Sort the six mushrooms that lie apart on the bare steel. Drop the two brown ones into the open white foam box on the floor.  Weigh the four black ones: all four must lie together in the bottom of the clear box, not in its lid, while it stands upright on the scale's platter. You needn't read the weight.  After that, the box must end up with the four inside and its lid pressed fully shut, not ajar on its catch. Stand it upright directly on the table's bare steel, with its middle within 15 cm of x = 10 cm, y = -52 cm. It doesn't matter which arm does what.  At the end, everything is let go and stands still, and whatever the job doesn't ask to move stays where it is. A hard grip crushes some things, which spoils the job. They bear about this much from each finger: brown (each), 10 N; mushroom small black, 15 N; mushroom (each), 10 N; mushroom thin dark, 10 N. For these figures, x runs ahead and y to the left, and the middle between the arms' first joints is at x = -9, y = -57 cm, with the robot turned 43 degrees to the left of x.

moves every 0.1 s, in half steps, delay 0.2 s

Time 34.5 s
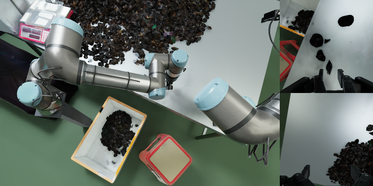C571 R658649393501588547400499504088 L547732346500600501505499600035

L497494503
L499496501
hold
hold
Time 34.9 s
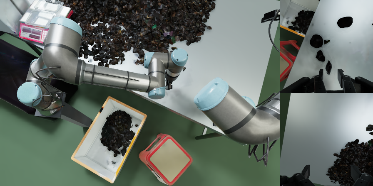C571 R658649393501588547400499504088 L547731346500600501505499600035

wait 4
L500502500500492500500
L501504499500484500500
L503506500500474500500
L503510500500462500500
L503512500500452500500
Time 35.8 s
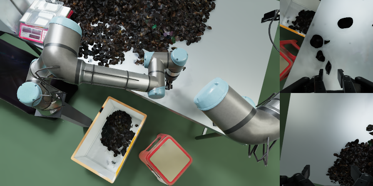C571 R658649393501588547400499504088 L547731346500600501502499600035

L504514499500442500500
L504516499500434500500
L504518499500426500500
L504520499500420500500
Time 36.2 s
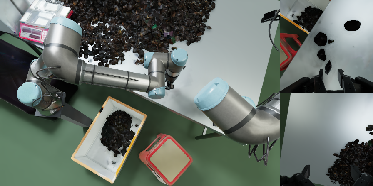C571 R658649393501588547400499504088 L547732346500600501481499598035

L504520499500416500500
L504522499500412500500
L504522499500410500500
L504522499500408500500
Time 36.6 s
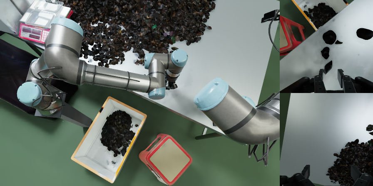C571 R658649393501588547400499504088 L547734346500600501450499586035

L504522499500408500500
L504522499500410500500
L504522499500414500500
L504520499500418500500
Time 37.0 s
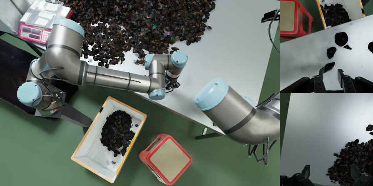C571 R658649393501588547400499504088 L548736346500600500421500561035

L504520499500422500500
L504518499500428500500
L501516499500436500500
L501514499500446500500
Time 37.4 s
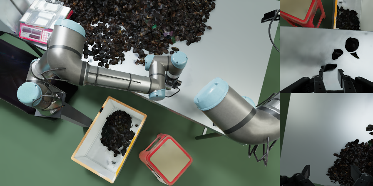C571 R658649393501588547400499504088 L548738346500600500404500528035

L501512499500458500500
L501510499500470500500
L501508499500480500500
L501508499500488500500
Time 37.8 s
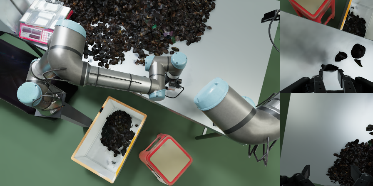C571 R658649393501588547400499504088 L549739346500600500400500509035

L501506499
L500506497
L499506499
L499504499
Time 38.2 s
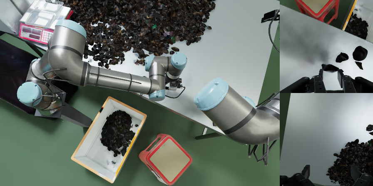C571 R658649393501588547400499504088 L549739346500600500400500505035

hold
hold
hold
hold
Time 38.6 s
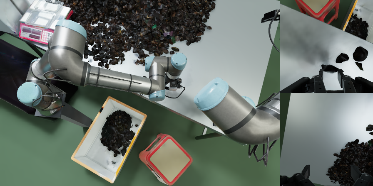C571 R658649393501588547400499504088 L549740346500600500400500505035

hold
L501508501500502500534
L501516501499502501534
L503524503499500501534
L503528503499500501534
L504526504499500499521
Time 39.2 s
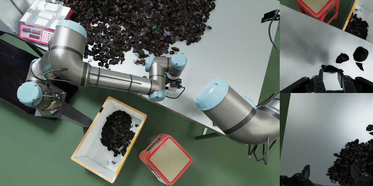C571 R658649393501588547400499504088 L549741346500600500400500506047

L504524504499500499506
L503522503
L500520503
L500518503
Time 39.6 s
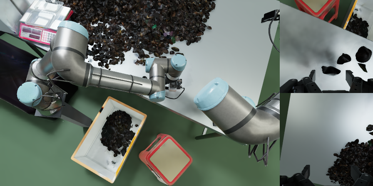C571 R658649393501588547400499504088 L549745346500600500400500506069

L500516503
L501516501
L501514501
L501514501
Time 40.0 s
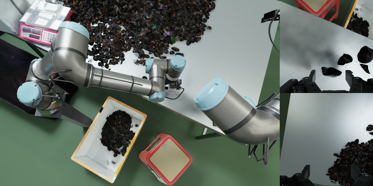C571 R658649393501588547400499504088 L549747346500600500400500506069

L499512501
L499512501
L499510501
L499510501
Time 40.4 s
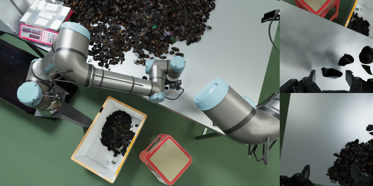C571 R658649393501588547400499504088 L549748346500600500400500506069

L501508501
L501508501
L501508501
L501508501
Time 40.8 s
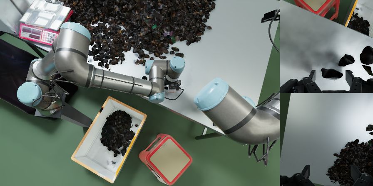C571 R658649393501588547400499504088 L549749346500600500400500506069

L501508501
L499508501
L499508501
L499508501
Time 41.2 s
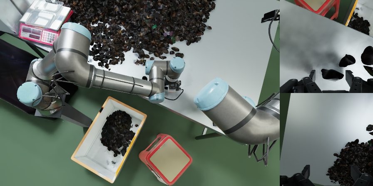C571 R658649393501588547400499504088 L549750346500600500400500506069

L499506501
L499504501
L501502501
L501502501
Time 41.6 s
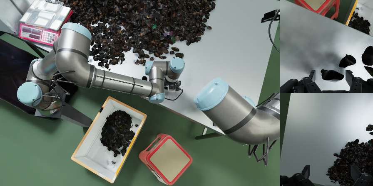C571 R658649393501588547400499504088 L549751346500600500400500506069

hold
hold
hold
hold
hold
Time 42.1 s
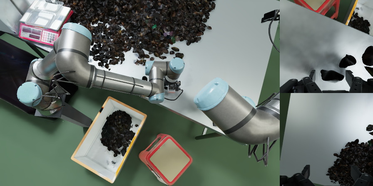C571 R658649393501588547400499504088 L549751346500600499400500506069

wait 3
L496496496500500500489
L492494491500500500489
L492494491500500500472
L494494491500500500472
L496494493500500500480
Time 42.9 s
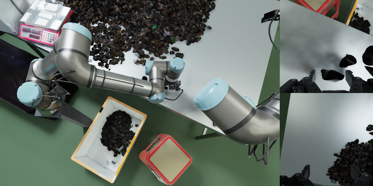C571 R658649393501588547400499504088 L549751346500600499400500505059

L499496496500500500483
L499496496500500500494
L497498497
L499498499
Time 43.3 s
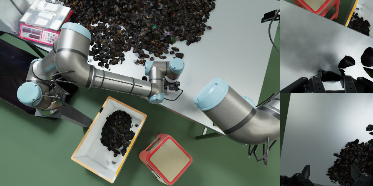C571 R658649393501588547400499504088 L549751345500600499400500505040

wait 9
L499468501
L496436501
L486410508
L477392514
L471398517
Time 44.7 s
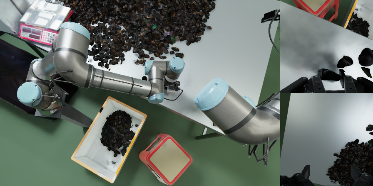C571 R658649393501588547400499504088 L548747345499600499400499505040

L470408518
L473430515
L479448512
L486468508
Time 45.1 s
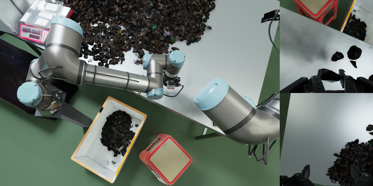C571 R658649393501588547400499504088 L545735347500600499400500505040

L491480506
L494490503
L496494501
L497498503
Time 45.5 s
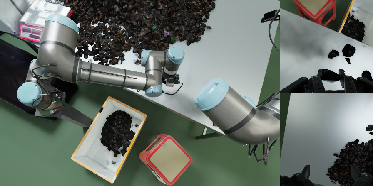C571 R658649393501588547400499504088 L543731348500600499400500505040

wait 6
L497498508
L487494538
L472490583
L448484639500502500500
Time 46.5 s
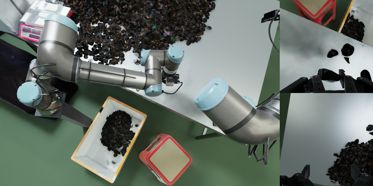C571 R658649393501588547400499504088 L543731349500600499400500505040

L421476697
L386470747500504500500
L401476705
L371472734500504500500
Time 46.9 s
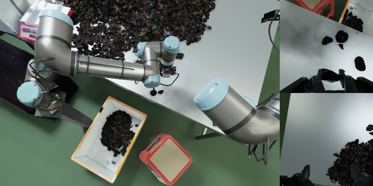C571 R658649393501588547400499504088 L536728367500600499400500506040

L334468759500506500500
L360474712
L314468742
L356476676
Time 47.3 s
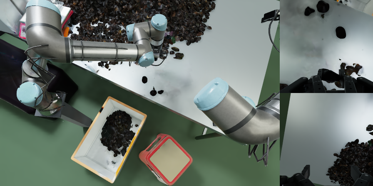C571 R658649393501588547400499504088 L520725396500600499400500508040

L305472709500504500500
L346478658
L286472691500504500500
L331478645
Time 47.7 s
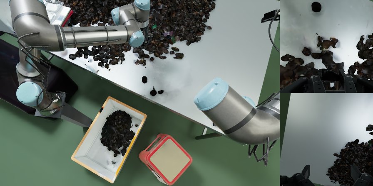C571 R658649393501588547400499504088 L500722421500600499400500510040

L267472673500504500500
L316478629
L249474652500506500500
L305480612
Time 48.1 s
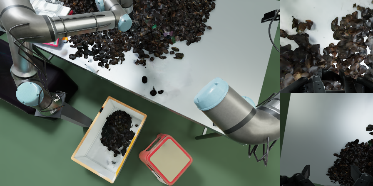C571 R658649393501588547400499504088 L473718442500600499401500511040

L238474626
L296480592
L234476599500504500500
L292482571
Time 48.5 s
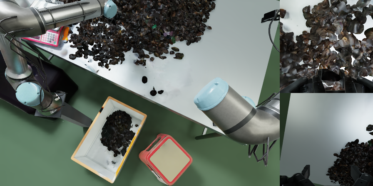C571 R658649393501588547400499504088 L449716455500600499401500513040

L234478571500504500500
L296482548
L242478544500504500500
L204476531500506500500
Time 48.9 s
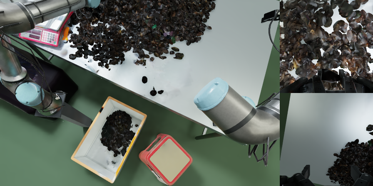C571 R658649393501588547400499504088 L417713466500600499401500515040

L256480522
L231480507
L227480489500504500500
L285486486
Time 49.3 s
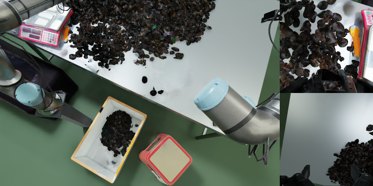C571 R658649393501588547400499504088 L390711469500600499401500516040

L281486473500504500500
L293486464
L301486459
L325488458501504501500
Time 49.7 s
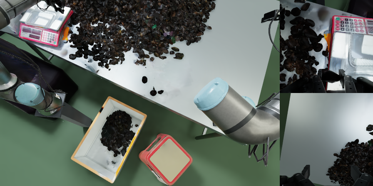C571 R658649393501588547400499504088 L362709467500600499402500518040

L368492464
L414494475
L451498487
L475498494
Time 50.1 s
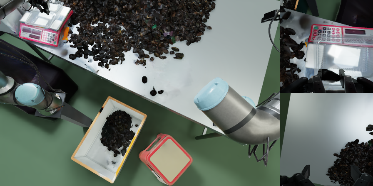C571 R658649393501588547400499504088 L341707462500600500402500519040

L489500497
L494500500
hold
hold
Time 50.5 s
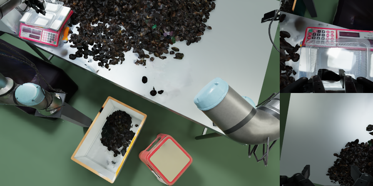C571 R658649393501588547400499504088 L339707461500600500402500520040

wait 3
L500530503
L499584504
L499612504
L497600503
L499572501
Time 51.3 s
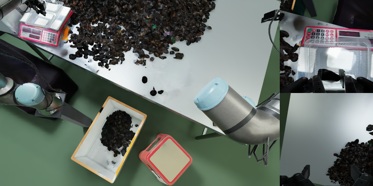C571 R658649393501588547400499504088 L339712462500600500402500520040

L499542499
L499522499
L499510499
hold
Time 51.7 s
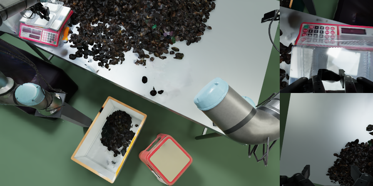C571 R658649393501588547400499504088 L338721462500600500402500520040

L500496500
L500492500
L500492500
L501492501
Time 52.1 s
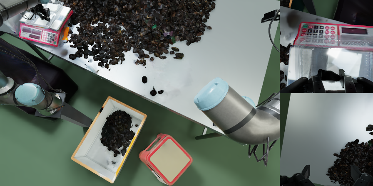C571 R658649393501588547400499504088 L338722462500600500402500520040

L501492501
L501492501
L501496501
hold
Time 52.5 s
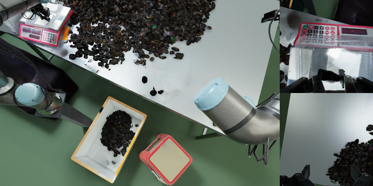C571 R658649393501588547400499504088 L338721462500600500402500520040

hold
hold
L500502500500500500510
L500502500500500500510
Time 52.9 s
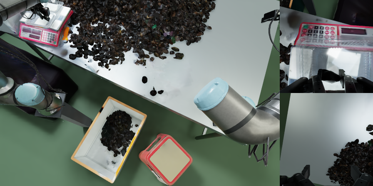C571 R658649393501588547400499504088 L338721462500600500402500520040

L500502500499500499510
L500502500499500499510
L500478500
L499456499
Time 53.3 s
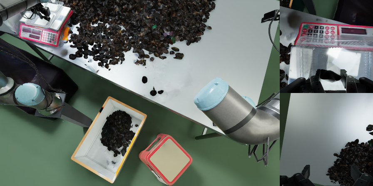C571 R658649393501588547400499504088 L339721462500600500402500520050

L499436499500500500506
L499422499500500500506
L500424500501500501506
L499432501500500500506
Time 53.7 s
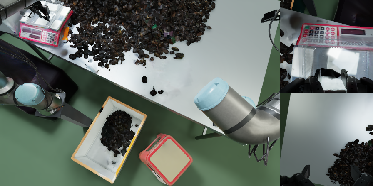C571 R658649393501588547400499504088 L339716462500600500402500520050

L499446501
L500458500
L500472500
L499482499
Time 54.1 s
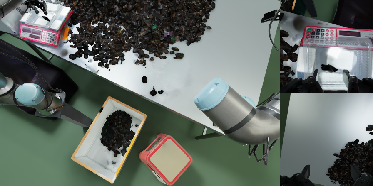C571 R658649393501588547400499504088 L339709462500600499402500520056

L499490499
L499494499
L500496500
hold
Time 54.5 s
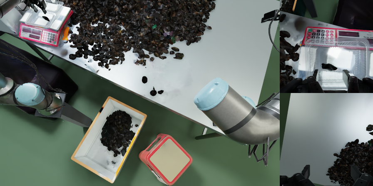C571 R658649393501588547400499504088 L339707462500600499402500520056

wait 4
L508502503
L537506509500504500500
L579512518500508500500
L634518526500512500500
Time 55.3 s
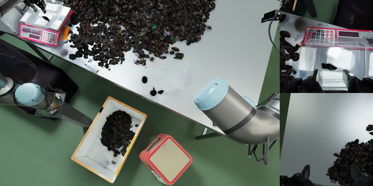C571 R658649393501588547400499504088 L339706462500600500402500520056

L693528530500518500500
L753534525500522500500
L711530516500518500500
L752534504500522500500
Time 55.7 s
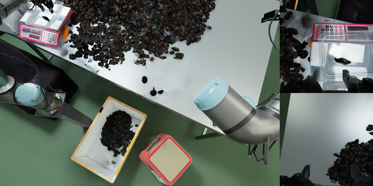C571 R658649393501588547400499504088 L360709466500600500404500526056

L793540483500526500500
L741532481500522500500
L789540456500526500500
L716530461500520500500
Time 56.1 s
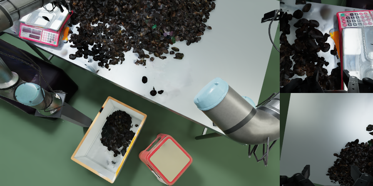C571 R658649393501588547400499504088 L391713465500600500406500535056

L770538430500524500500
L706530439500518500500
L766540401500524500500
L705532418500518500500
